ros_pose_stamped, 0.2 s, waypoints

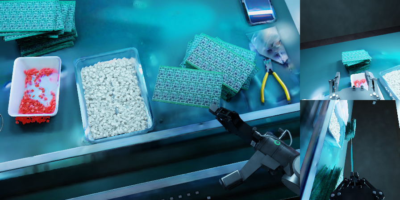R 402 -204 186, 79 60 -15, 10 12 99, 2. L 572 346 286, 94 -24 -24, -25 -97 -3, 70. Camera 162 5 982, 34 -7 -94, -19 -98 0
right_pose: {position: {x: 0.4021, y: -0.2036, z: 0.1857}, orientation: {x: 0.326, y: 0.686, z: 0.577, w: 0.301}}
right_gripper: {position: 0.0025}
left_pose: {position: {x: 0.5719, y: 0.3460, z: 0.2856}, orientation: {x: 0.781, y: -0.110, z: 0.612, w: 0.065}}
left_gripper: {position: 0.0702}

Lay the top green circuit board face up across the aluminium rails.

right_pose: {position: {x: 0.3681, y: -0.1654, z: 0.1727}, orientation: {x: 0.213, y: 0.730, z: 0.611, w: 0.222}}
right_gripper: {position: 0.0000}
